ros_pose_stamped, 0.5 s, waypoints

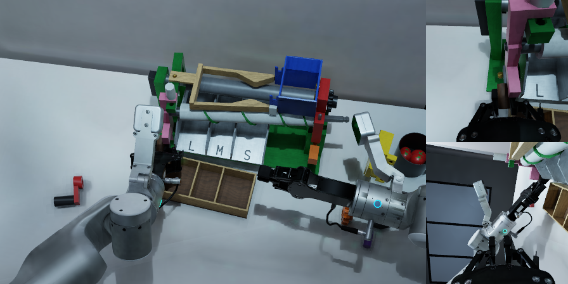R 542 -32 173, 14 99 -2, 16 -4 -99, 12. L 628 162 51, 83 3 -55, 7 -100 5, 15. Camera 103 -15 1043, 48 8 -87, 15 -99 0
right_pose: {position: {x: 0.5425, y: -0.0315, z: 0.1731}, orientation: {x: -0.714, y: -0.008, z: -0.107, w: 0.691}}
right_gripper: {position: 0.0121}
left_pose: {position: {x: 0.6281, y: 0.1617, z: 0.0512}, orientation: {x: 0.880, y: 0.045, z: 0.473, w: 0.005}}
left_gripper: {position: 0.0147}

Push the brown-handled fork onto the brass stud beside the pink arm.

right_pose: {position: {x: 0.5427, y: -0.0315, z: 0.1732}, orientation: {x: -0.714, y: -0.008, z: -0.107, w: 0.691}}
right_gripper: {position: 0.0113}
left_pose: {position: {x: 0.6321, y: 0.1636, z: 0.0527}, orientation: {x: 0.911, y: 0.045, z: 0.410, w: 0.010}}
left_gripper: {position: 0.0000}
